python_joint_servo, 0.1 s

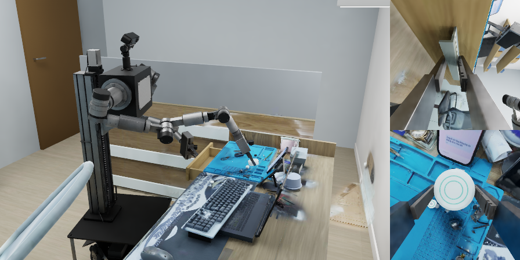R joints 163 -110 -66 -30 -26 70 -6, 763 -127 67, 50 10 -86, 20 -98 0, 52. L joints -60 -89 102 -110 -76 37 -1, 441 137 -53, 63 -75 -20, 14 -15 98, 16. Torso joints 525. Base. Camera 724 -1730 809, -15 93 -34, 99 16 0
right.servo_j([2.852, -1.926, -1.154, -0.529, -0.460, 1.226, -0.100])
right.gripper.move(0.052)
left.servo_j([-1.053, -1.562, 1.785, -1.925, -1.335, 0.652, -0.018])
left.gripper.move(0.016)
torso.move(0.525)
base.move(0.000, 0.000, 0.000)

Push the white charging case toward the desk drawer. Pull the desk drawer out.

right.gripper.move(0.012)
left.servo_j([-1.044, -1.555, 1.785, -1.933, -1.335, 0.659, -0.016])
left.gripper.move(0.000)
